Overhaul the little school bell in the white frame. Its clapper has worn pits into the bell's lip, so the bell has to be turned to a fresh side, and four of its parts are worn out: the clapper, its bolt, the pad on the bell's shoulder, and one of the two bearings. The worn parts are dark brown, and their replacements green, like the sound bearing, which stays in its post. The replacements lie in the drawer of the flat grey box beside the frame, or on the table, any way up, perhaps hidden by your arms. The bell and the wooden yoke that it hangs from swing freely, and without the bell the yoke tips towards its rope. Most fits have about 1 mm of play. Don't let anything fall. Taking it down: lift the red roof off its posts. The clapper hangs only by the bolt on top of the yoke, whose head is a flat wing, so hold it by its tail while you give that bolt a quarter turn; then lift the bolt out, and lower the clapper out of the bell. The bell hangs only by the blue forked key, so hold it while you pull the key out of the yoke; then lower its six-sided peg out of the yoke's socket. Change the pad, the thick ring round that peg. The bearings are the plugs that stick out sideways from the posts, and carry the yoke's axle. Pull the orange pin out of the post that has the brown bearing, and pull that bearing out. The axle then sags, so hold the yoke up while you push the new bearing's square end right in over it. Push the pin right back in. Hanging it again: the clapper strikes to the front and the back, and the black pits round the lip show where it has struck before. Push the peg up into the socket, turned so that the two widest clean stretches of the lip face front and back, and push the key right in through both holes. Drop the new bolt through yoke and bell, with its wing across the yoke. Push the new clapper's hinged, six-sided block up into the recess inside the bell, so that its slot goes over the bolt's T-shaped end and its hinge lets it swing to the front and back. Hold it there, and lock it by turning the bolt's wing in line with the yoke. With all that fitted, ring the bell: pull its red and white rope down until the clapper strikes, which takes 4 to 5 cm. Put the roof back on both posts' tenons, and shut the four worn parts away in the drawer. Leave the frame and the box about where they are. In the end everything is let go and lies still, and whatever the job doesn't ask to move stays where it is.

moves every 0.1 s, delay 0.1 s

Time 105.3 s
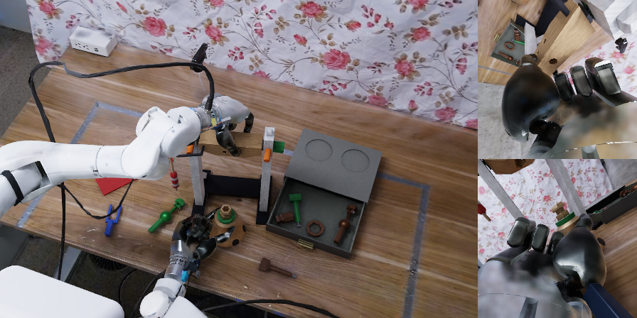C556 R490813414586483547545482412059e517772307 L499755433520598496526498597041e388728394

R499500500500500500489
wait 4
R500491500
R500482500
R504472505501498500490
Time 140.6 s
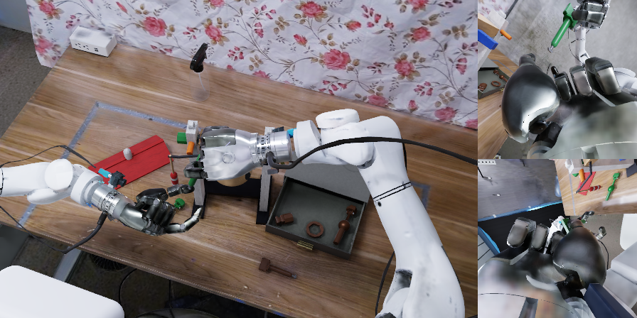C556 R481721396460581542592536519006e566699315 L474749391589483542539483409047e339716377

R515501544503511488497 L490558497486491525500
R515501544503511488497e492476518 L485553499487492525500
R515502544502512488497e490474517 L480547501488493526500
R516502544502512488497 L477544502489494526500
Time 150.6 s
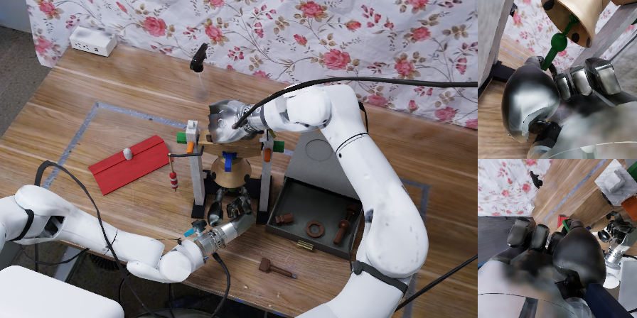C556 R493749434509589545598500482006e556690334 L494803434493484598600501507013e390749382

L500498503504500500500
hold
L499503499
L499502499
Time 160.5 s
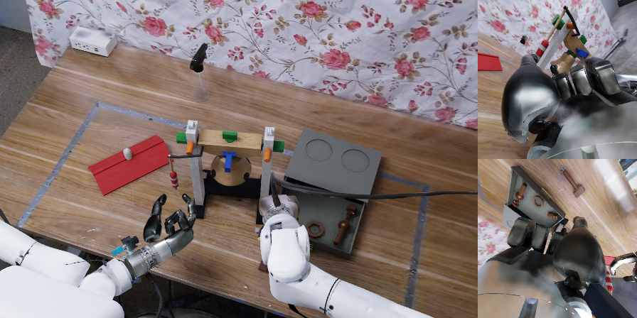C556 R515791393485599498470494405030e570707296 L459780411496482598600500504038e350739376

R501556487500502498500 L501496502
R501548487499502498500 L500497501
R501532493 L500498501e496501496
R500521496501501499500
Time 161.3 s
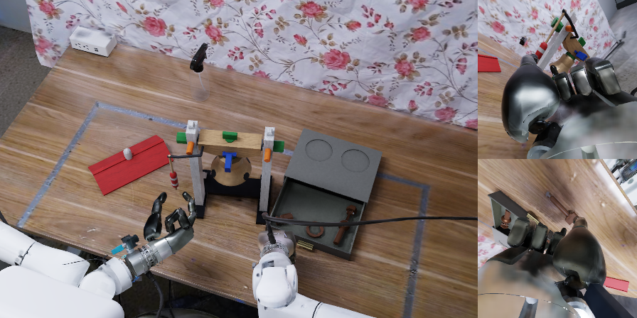C556 R516817386488599498466494406030e568719299 L460779411496482598600499504038e349739375

R500496505
R501496505
R500496504
R500497503
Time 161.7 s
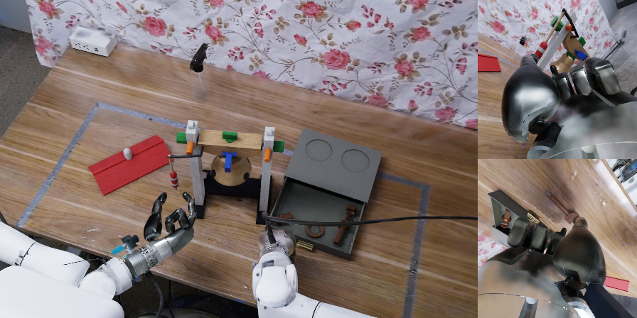C556 R516817387488599498466495406030e568719299 L460779411496482598600499504038e349739375

R500498502
hold
hold
hold
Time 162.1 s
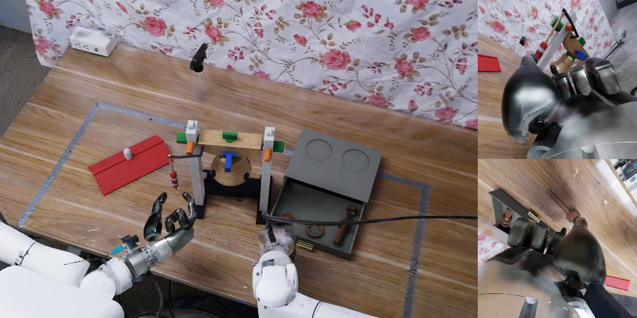C556 R516816387488599499466495406030e568719300 L460779411496482598600499504038e349739375

hold
R500505500501501498515 L499499507
R500510500502501495515 L498499515499501500500
R499518497501501496509 L497496523
R499522495500501498500 L496493528
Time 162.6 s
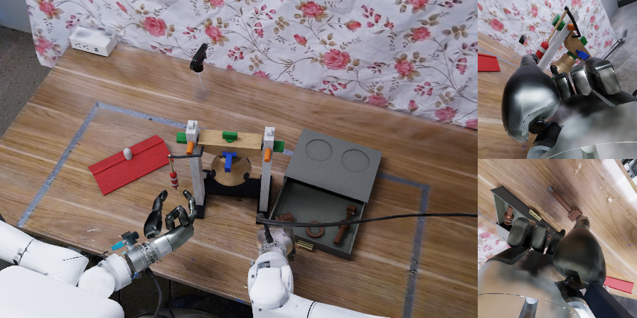C556 R516817389492600502465499406043e567721302 L460779414497483599600499502038e348738375

R501521496 L498493524
R501519497 L498495519
R501516498 L499497510
R500513498 L499498505
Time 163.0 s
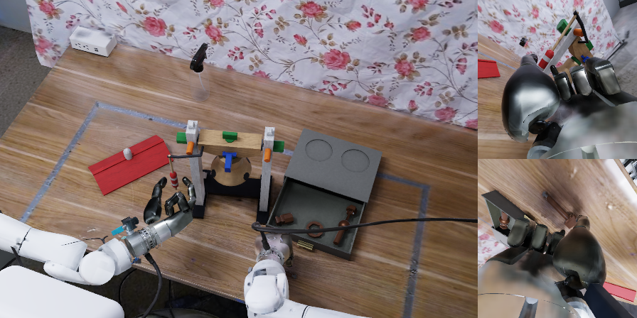C556 R516824388493600503465500406044e565726303 L459778422497483598600499503038e347734376

R500508498
R500504498
R501502499
hold
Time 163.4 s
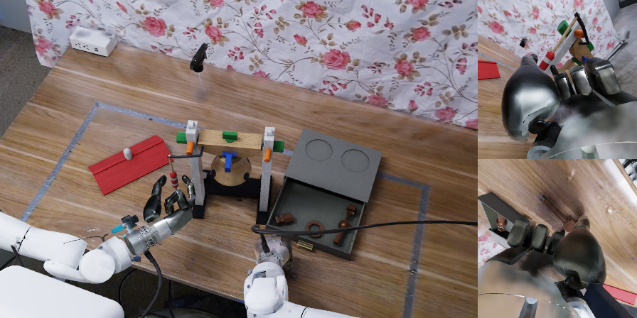C556 R516827388493600502465500407044e565727304 L459777422497483598600499503038e347734376

R501501499
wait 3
R500501499500500500477 L500500500500500500468
R500501499500500500477 L500500500500500500468
R500500499500500500490 L500500500500500500489
R500500500500500500495
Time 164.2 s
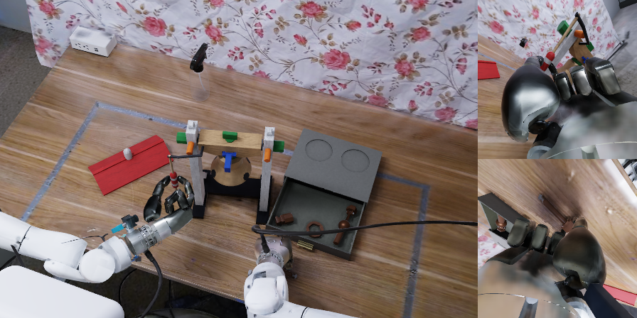C556 R516827388493600502464500407031e565727304 L459777422497483598600499503014e347734376

R500500500500500500495
R500500500500500500495
R500500500500500500505
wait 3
R500490500 L500508500
R500480500 L500517500
R501466503 L500527502
R501458504 L500532505
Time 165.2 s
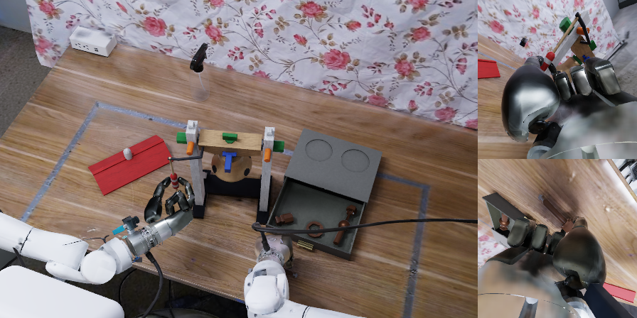C556 R516822387493600501464499407031e566724303 L459780423497482598600499503014e348736376

R509466516501496499500 L501526507
R517478526502492498500 L501519507
R532488540502490497500 L501510503
R539491549501488497500 L500505500
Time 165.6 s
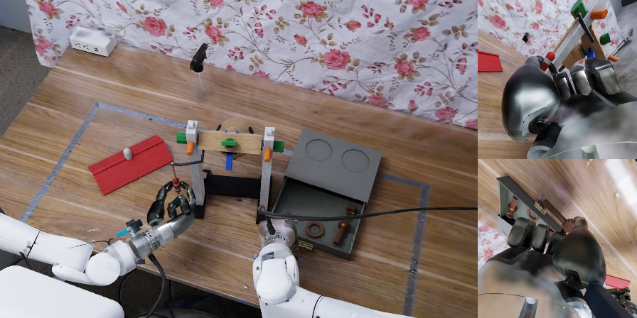C556 R519812393494600501472500404031e568716302 L459788426497482598600499503014e351739376

R544493557501489497500 L500503499
R544493560501489498500 L500503499
R539497558501490500500 L500503499
R536498556502492501500 L500503499
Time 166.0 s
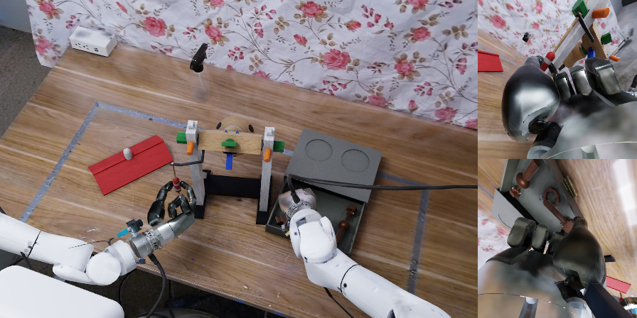C556 R532811413495600500490499401031e568711305 L459789426497482598600499503014e351739376

R528504543501494501500e491508526 L500502498
R521508532501496501500e491511522 L500502498
R511518516 L500502498
R505524507 L500502499
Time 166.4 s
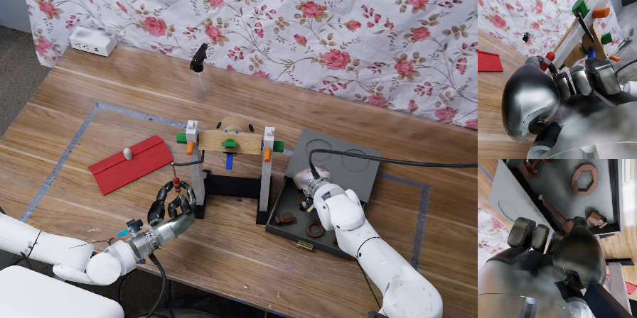C556 R542813429493600501498501400031e565713315 L459789426497482598600499503014e351739376

R501526500 L500502499e504498504
R500524499 Le504497504
R500518499
R499513500
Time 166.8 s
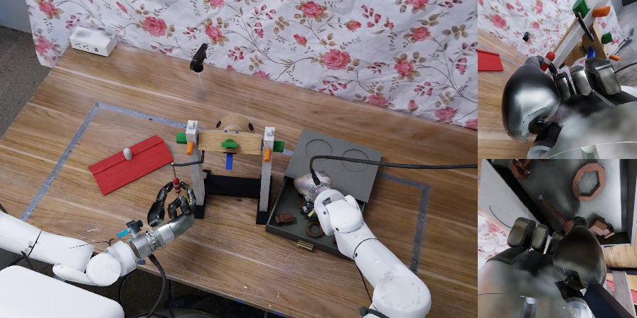C556 R542822430493600501498501400031e563717318 L459789426497482598600499503014e351739377

R500507500
R500503500
hold
hold
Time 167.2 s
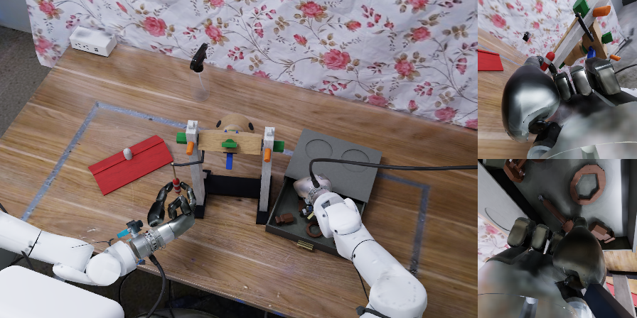C556 R543825430493600501498501400031e562718319 L459789426497483598600499503014e352739377

hold
hold
R499500500500500500517 L500496498
R500500500500500500517 L500494496
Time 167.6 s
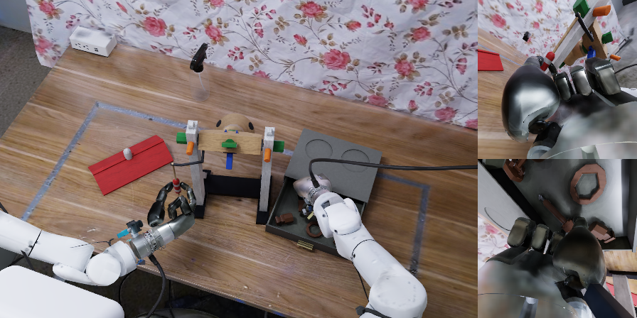C556 R542825430493600501498501400032e562718319 L459789426497483598600499503014e352738377

R500490500500500500509 L499491494
R500480500 L499490494
R500470499501498500500 L499488495
R499465498502497499500 L499488496
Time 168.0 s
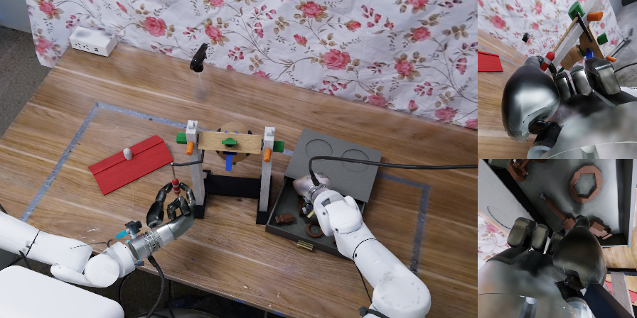C556 R542821429493600500499500400042e564716317 L459787424497483598600499503014e351737377

R496474485504489495500 L499487497
R492484474507482491500 L500486498
R490493465508478489500 L500486499
R489494464509476488500 L500485500
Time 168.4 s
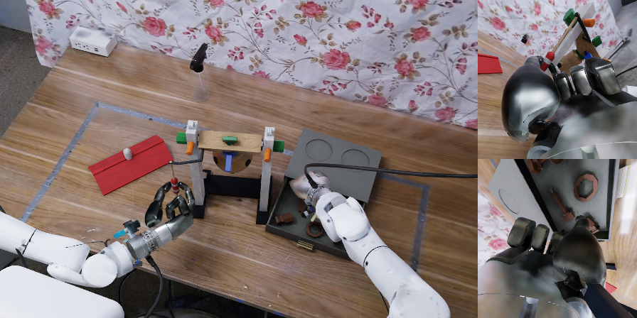C556 R540812422502600508518507402042e567711308 L459783422497483599600499503014e349736377

R491493468510475488500 L500486501
R493494470511476487500 L500487502
R497497472511476487500 L500488503
R498500472511476487500 L500488503
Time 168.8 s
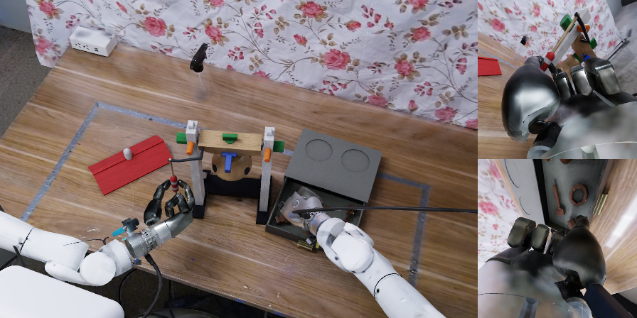C556 R537809410515595526553515416042e570709296 L459780422497484599600500503014e348734377

R503507472511477487500 L500490503
R504513471511477487500 L500492503
R507520471509480489500 L500494503
R510523473508483491500 L500494503
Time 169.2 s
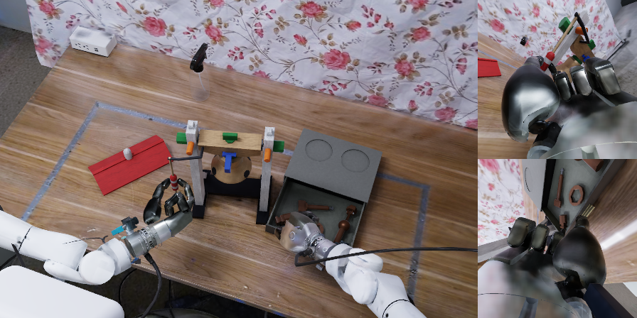C556 R537812400519586548581514442042e570709288 L459779422497484599600500503014e348733377

R509518481506489493500 L500495502
R507513486503494496500 L500496502
R503505495501497499500 L500498501
R503502499 L500498501
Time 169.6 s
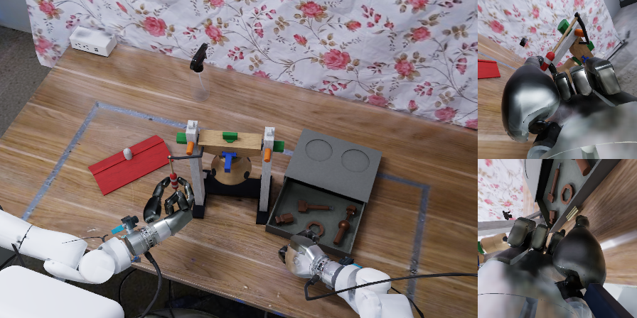C556 R540818393518581556589511456042e570711285 L459778422497483599600499503014e348733377

hold
hold
hold
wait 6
R501503504501500500513 L500500500500499500539
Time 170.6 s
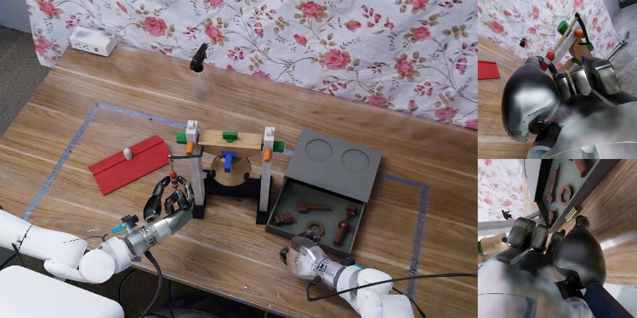C556 R540818393518581556589511457042e570711286 L459777422497483598600499503014e348733377

R503506507501500500513 L500500500500499500539
R504509509500500499507 L502503489500500500523
R504509510 L502505479
R504508510 L502509468
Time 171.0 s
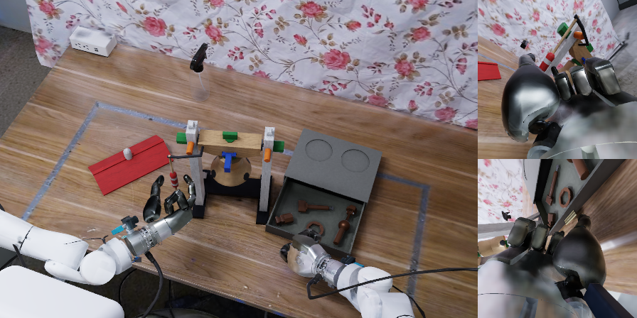C556 R541821396518580557589511457053e570713289 L458777421496482598600499504048e348734377

R504508509 L501510462498501501500
R503507507 L489517468494503502500
R503506507 L478520477491503503500
R502503504 L460526499486494501500
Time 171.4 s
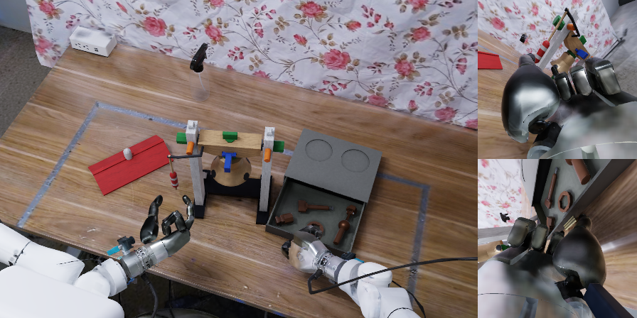C556 R543823399518580557589510457053e569714293 L457781409499486599600500501048e347736374

L454529513482487498500
Re500495505 L456526532482482495500
Re500495506 L462521544483480493500
L468515555486482492500
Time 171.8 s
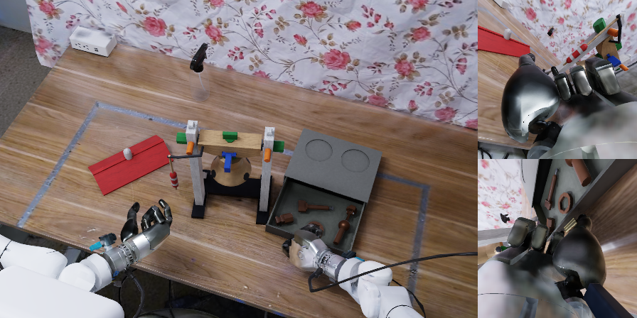C556 R543824400518580557589511456053e569714295 L440793415480512597598499520048e339731370

L473511559488484492500
L474509563489486494500
L477506563490488495500
L478504565492490496500
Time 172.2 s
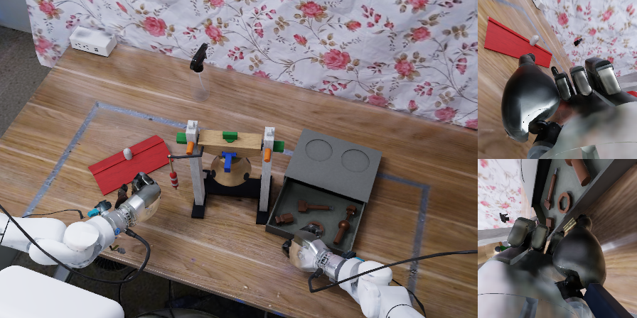C556 R543824400518580557589510457053e569714295 L429801437463535586591497541048e339727372

L479503566492491496500
L482502558493493497500
L486499550495495498500
Re500496505 L491500534497497499500e505500505
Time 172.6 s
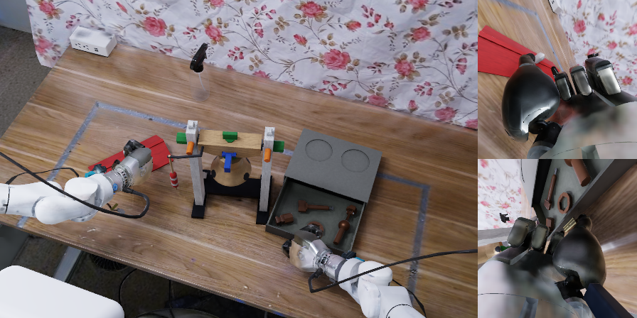C556 R543824400518580557589510457054e569713296 L421804459455548576586498551048e340723376

Re500495506 L494499524498498500500e504502503
L498503509
L500504501
L502502498
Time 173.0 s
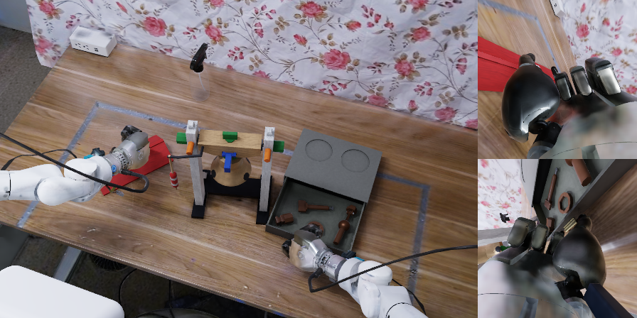C556 R543824400518580557589510457054e569712297 L419804467454549574584499554048e342723377

L502502498
L501502499
L501502499
hold
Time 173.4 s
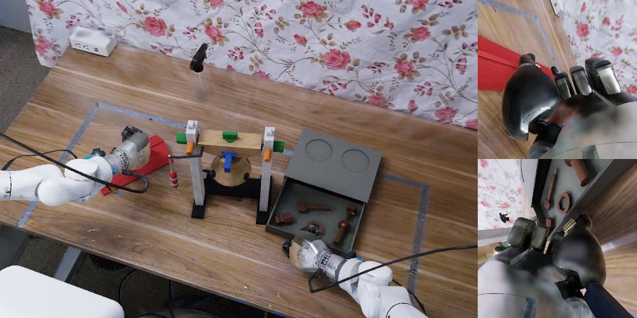C556 R543824400518580557589510457054e569712297 L419804467454550573584499554048e342723377

hold
hold
hold
R500500500500500500476 L501507500
R500500500500500500476 L501514500499500499500
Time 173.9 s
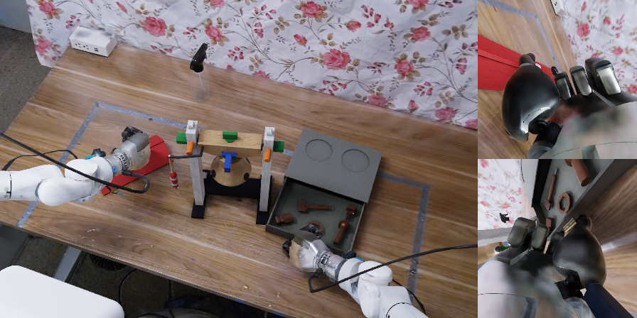C556 R543824400518580557589510457048e569712297 L419804467454550573584499554048e342723377

R501500499500500500490 L501521499
R502500499 L499525498
R503500498 L500522498
R504500498 L500518498
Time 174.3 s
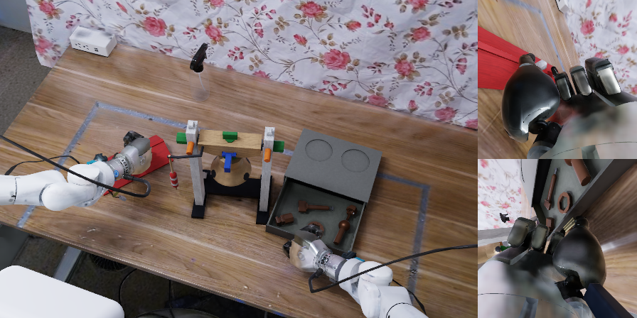C556 R543824400518580557589511457038e569712297 L419811467454551573584499554048e344726378

R504500499500500500506 L501509499
R503500500 L500504499
R502500500
R502500500
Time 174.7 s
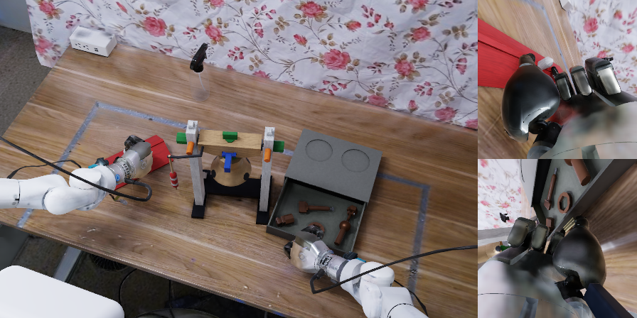C556 R543824399518580557590511457038e569712297 L419815467454551573584499554048e345728378

R502500500
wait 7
L500500500500500500460
L500500500500500500460
L500499500500500500485
L500499500500500500494
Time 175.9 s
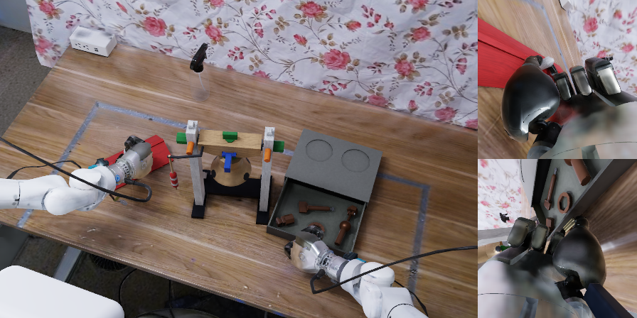C556 R544824399518580557590511457038e569712297 L419815467454551573585499553018e345728378

L500500500500500500494
L500500500500500500494
R502500503 L500489500500500500504
R502500505 L500479500
R504500508 L501460503
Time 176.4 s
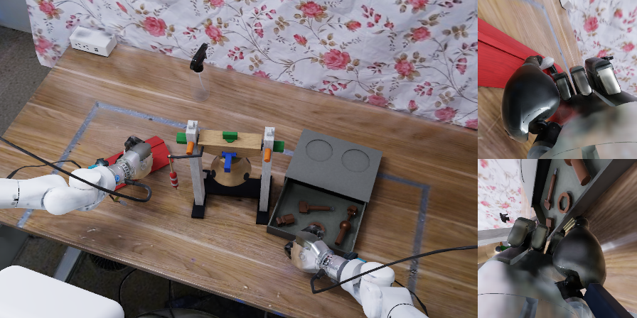C556 R544824400518580557590511457038e569712297 L419814466454551573585500553018e344727377

R505500510 L502446507502500499500
R505500511 L508434511502502497500
R505500511 L513429513502503495500
R505500513 L517425514503504495500
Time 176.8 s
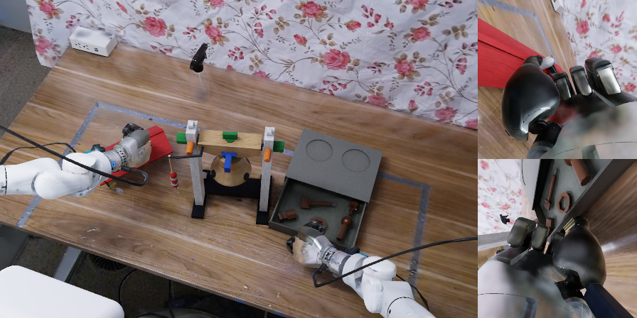C556 R545824403518580557590511457038e569713300 L421797466457553573586500551018e340719377

R506500516 L518425512503504495500
R508500520 L520426509502504496500
R509500523 L522425507502505496500
R509500525 L525425504503506496500
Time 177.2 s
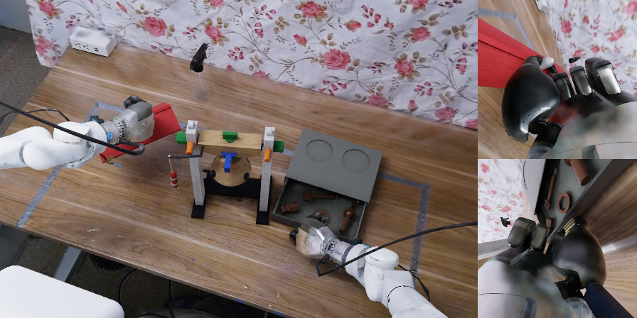C556 R548824410518580557590511457038e568714306 L429772468464556574589496546018e338710377

R509500525 L526426501503506496500e501484503
R508500525 L528429496503507496500e504486505
R508500526 L531432492503508497500
R508500526 L534440486502509498500
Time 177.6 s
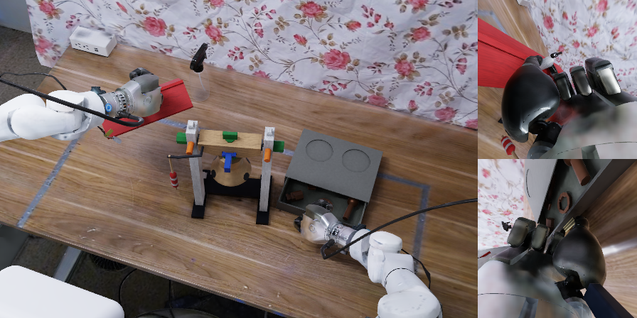C556 R551824419518580557589511457038e565716314 L439747466473557578592491538018e338703378

R508500525 L538437485503509498500
R507500524 L542442480503510499500
R507500524 L546447476503511499500
R506500520 L550456471504512500500
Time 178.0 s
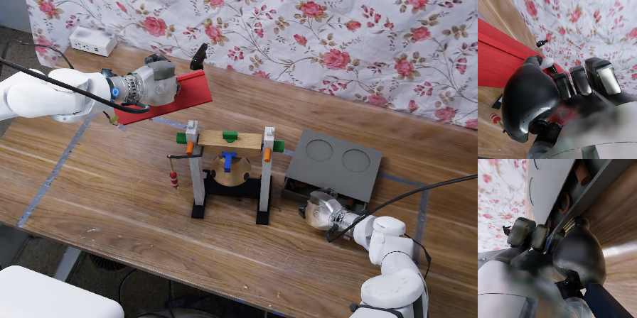C556 R555824429518580557589511456038e560720322 L453728458484557581596491526018e344696383

R504500517 L552463469504513501500
R503500513 L556475466504514503500e535494522
R502500510 L558481466504514503500e540496522
R501500509 L558493466504514503500
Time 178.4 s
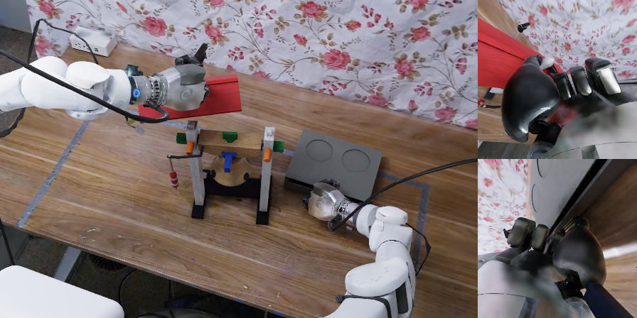C556 R557824435518580557589511456038e555723328 L472717446497553585599493508018e354692390

R501500509 L555501468504513504500
R501500508 L543507476503510504500
R500500506 L533510483502507503500
R499500504 L517513492501504501500
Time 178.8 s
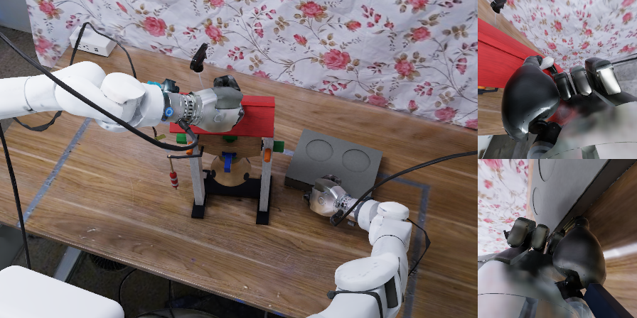C556 R558824437518580557589511456038e552726331 L491719435507550586600499493018e367692396

R498500503e495505503 L507514497
R498500502 L501509500
R497500501 L500503501
R497500501 L501498501
